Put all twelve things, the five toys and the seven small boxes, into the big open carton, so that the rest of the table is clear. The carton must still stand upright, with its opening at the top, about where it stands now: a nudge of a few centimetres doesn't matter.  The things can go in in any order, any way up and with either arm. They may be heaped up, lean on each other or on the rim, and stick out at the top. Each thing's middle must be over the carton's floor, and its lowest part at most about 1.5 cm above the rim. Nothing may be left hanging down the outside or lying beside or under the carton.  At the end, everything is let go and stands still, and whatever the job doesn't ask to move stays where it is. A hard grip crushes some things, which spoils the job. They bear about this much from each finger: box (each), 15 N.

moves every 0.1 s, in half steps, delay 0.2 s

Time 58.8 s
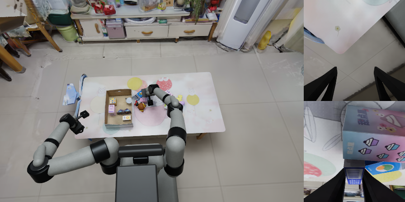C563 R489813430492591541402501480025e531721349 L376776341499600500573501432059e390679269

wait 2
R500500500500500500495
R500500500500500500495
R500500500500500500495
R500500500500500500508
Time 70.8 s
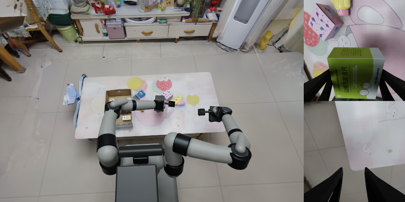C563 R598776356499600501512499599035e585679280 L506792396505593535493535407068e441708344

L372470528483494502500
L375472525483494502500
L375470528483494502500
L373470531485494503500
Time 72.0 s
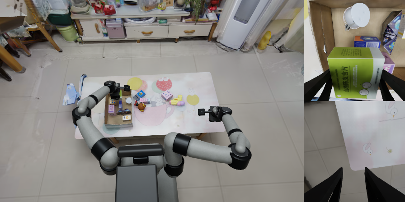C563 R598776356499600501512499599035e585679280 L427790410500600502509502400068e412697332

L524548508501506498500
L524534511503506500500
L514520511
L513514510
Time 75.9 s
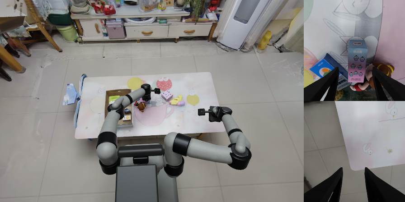C563 R598776356499600501512499599035e585679280 L487806414501600500509500400053e448717347

L498506496
L500504497
L500504497
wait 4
L501516498
L501532498
L502538497
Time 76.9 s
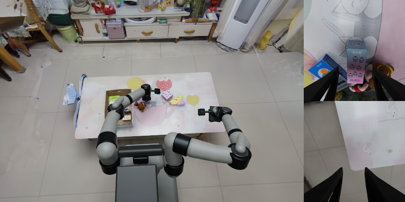C563 R598776356499600501512499599035e585679280 L487807414501600500509500400053e449718346

L502532497
L503522500500500500495
L502518501500500500495
L502514501502502501495
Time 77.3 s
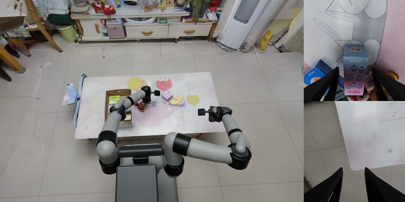C563 R598776356499600501512499599035e585679280 L487814413500600499510499400052e451721346

L502510501502502501495
L502506501500500500495
L500502503500500500495
L502500501501500498495
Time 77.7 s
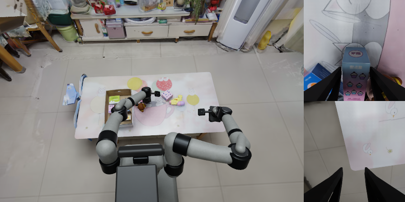C563 R598776356499600501512499599035e585679280 L487816414500600499510499400043e452723346

L503500500501500498495
L500500500500500500495
L498500499500500500495
hold
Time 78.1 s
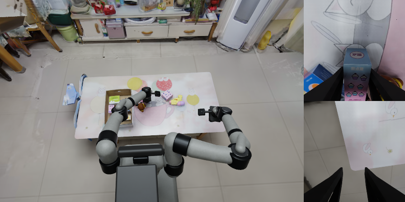C563 R598776356499600501512499599035e585679280 L487816414500600500509500400036e452723346

hold
hold
hold
L500500500500500500495
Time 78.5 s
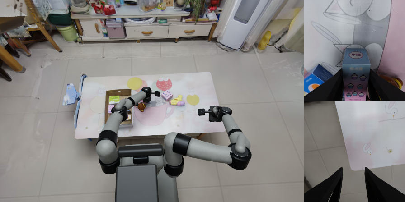C563 R598776356499600501512499599035e585679280 L487816414501600500509500400034e452723346

L500500500500500500495
L500500500500500500495
L500500500500500500508
hold
hold
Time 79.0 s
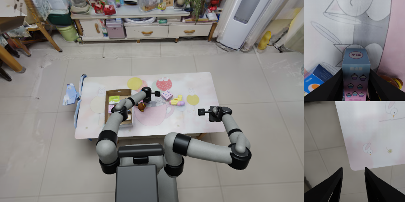C563 R598776356499600501512499599035e585679280 L487816414501600500509500400034e452723346

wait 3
L500486500
L500472500
L496452502
L493438502
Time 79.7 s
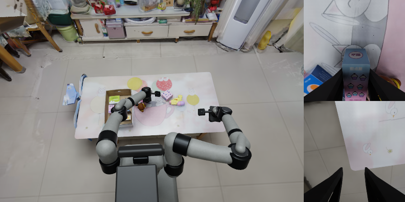C563 R598776356499600501512499599035e585679280 L488815413501600499509499400034e451722346

L484420498
L478408493
L452396481
L432392468
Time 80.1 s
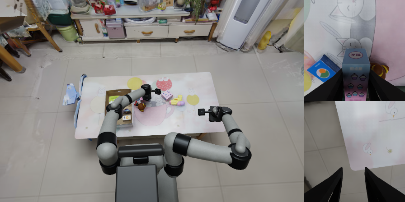C563 R598776356499600501512499599035e585679280 L488803412502600499509499400034e445714346

L401418452
L383442443
L376478432502498504500
L374496431
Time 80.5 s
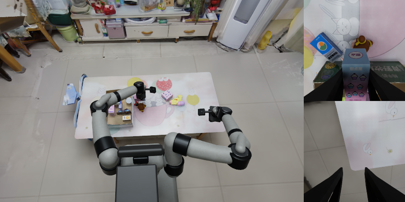C563 R598776356499600501512499599035e585679280 L473784401502600499507499400034e425698339

L382508430e402482427
L386514432e411486422
L389536435502500501500
L390554430
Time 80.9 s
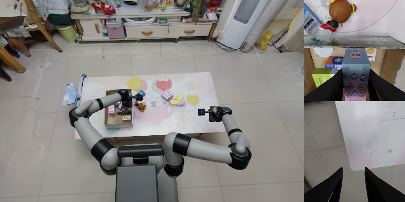C563 R598776356499600501512499599035e585679280 L450785386501600500508500400034e407693326

L414572444
L432584458501502498500
L464582475
L481572488
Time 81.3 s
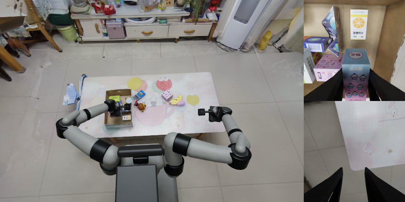C563 R598776356499600501512499599035e585679280 L433796375500600500508500400034e397694316

L492552501
L502542504
L506530505
L502520507
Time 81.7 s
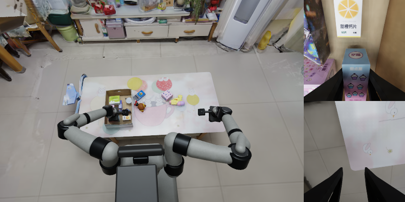C563 R598776356499600501512499599035e585679280 L429810371501600499508499400034e396700316

L503508510
L503502510
L503500510502502501514
L503500510502502501514
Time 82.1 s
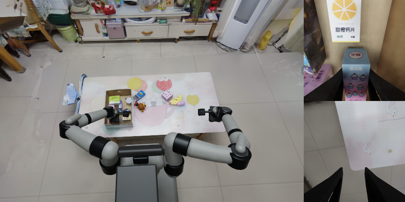C563 R598776356499600501512499599035e585679280 L429813370501600499508499400034e396703318

L501500508502502501509
L500500507
L499500504
hold
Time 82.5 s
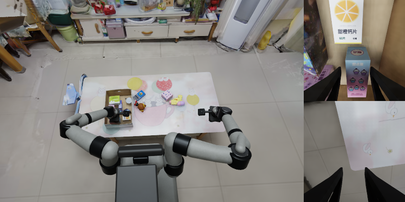C563 R598776356499600501512499599035e585679280 L429813371500600499507499400046e396703318

hold
hold
hold
hold
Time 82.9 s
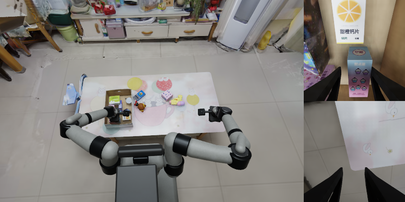C563 R598776356499600501512499599035e585679280 L429813372500600500507500400046e396701318

L504458505500498500500
L510412510
L536392548505488496500
L552400580509478495500
L575438593507472490500
L588468595504470488500
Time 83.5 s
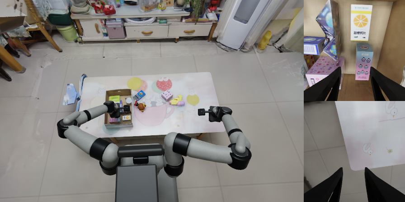C563 R598776356499600501512499599035e585679280 L435795381502600503516502401046e399698320

L593492599505468486524
L597502594504466485524
L598506595504466485513
L599506598504466485500
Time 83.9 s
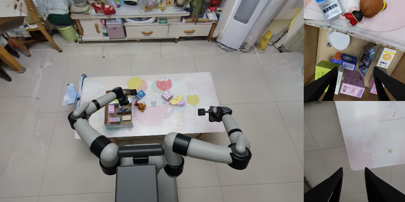C563 R598776356499600501512499599035e585679280 L452789403510599509540505408068e410704333

L599522594502470484500
L599534594501472486500e632556551
L582566573500478490500
L577590547499486489500
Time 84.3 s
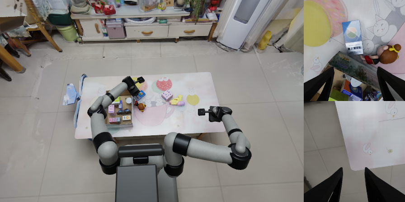C563 R598776356499600501512499599035e585679280 L467792426516597517562504422069e431715344

L554584519498496493500
L535562497
L524526498
L511508496
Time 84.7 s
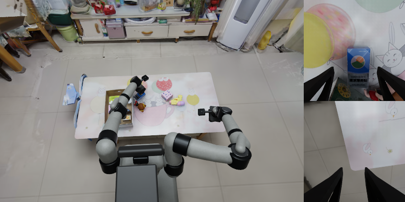C563 R598776356499600501512499599035e585679280 L475806433518597518568501427069e451721349

L504500501
L500498503
hold
hold
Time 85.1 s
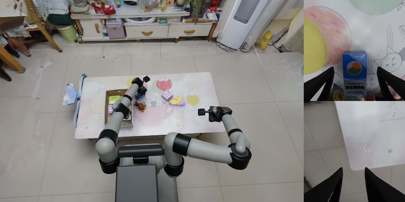C563 R598776356499600501512499599035e585679280 L477808432519597517567500426069e453723349

L498498503
L498498503
L498522503506500505500
L499548504513500510500
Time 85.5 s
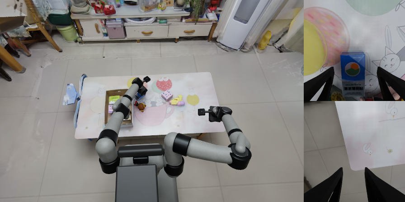C563 R598776356499600501512499599035e585679280 L478809432519597517567500426069e454724348

L501556498507500508500
L508550493
L515530497500502497495
L517522498501502496495
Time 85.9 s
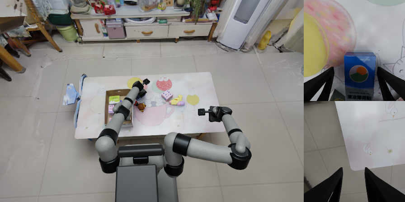C563 R598776356499600501512499599035e585679280 L475817433513597522567508427069e454729348

L513516500500502497495
L508512499
L512504497500500497495
L514500498500500497495
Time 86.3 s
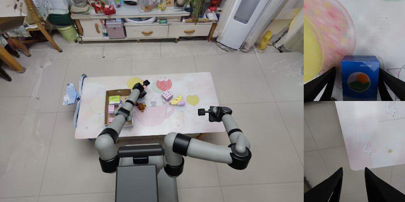C563 R598776356499600501512499599035e585679280 L475821433513597522567508426063e455734347

L504500501500500500495
L502498501500500500495
L508498499500502497495
L508498499500500497495
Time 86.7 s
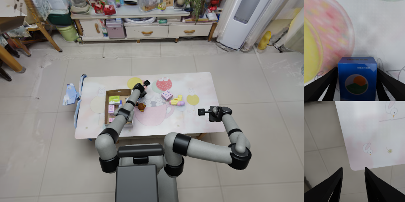C563 R598776356499600501512499599035e585679280 L476821433513597522567508426055e455735347

hold
hold
L498498503
hold
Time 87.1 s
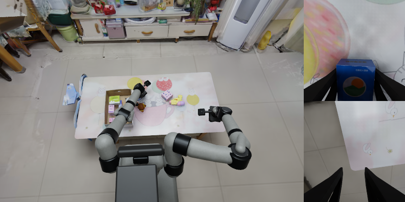C563 R598776356499600501512499599035e585679280 L477821432515596522567506426051e455735347

L498502499500500500495
L501502498500500500495
L501500498500500500495
L499500502500500500508
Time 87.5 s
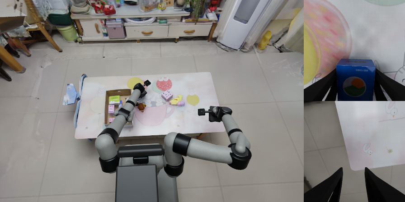C563 R598776356499600501512499599035e585679280 L477821433515596522567506426050e455735347

hold
hold
L502502497
hold
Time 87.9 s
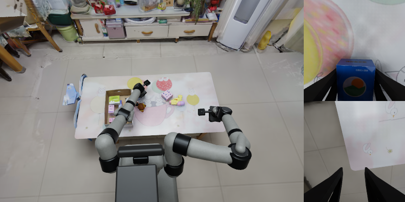C563 R598776356499600501512499599035e585679280 L476821433514596522567507426050e455735347

hold
hold
hold
L500484500
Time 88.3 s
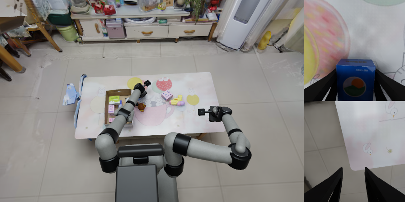C563 R598776356499600501512499599035e585679280 L478821433515596522567506426050e455734347

L502470497
L495446504
L482434507
L481412505
L486394505e439466501
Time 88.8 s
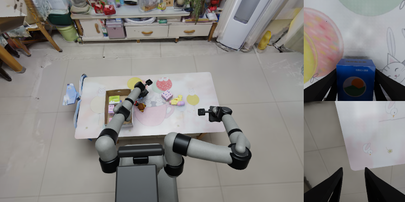C563 R598776356499600501512499599035e585679280 L480814431517596521566504425050e451727348

L485368496503506502500e418460498
L477364480502514501500
L442390448499526504500
L418412427501536506500
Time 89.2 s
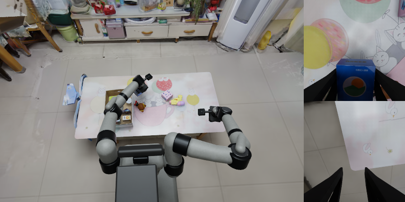C563 R598776356499600501512499599035e585679280 L481793430518596521563505423050e440720347

L392458407499542504500
L383486403499546502500
L384510396499544502500
L388520399500542503500
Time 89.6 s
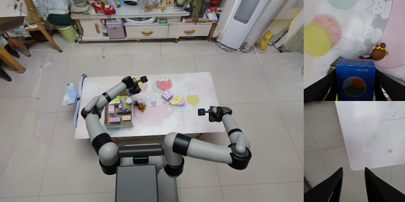C563 R598776356499600501512499599035e585679280 L465778411523596514532506406050e413706335

L413554423502530501500
L431586442500520500500
L470594467498510499500
L491588483
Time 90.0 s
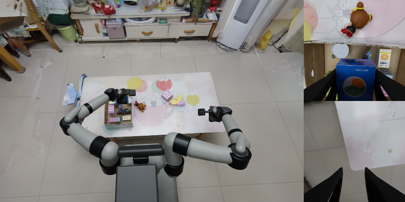C563 R598776356499600501512499599035e585679280 L449785396525596510510508401050e398701322

L502560501
L504546501
L504532501
L501526498
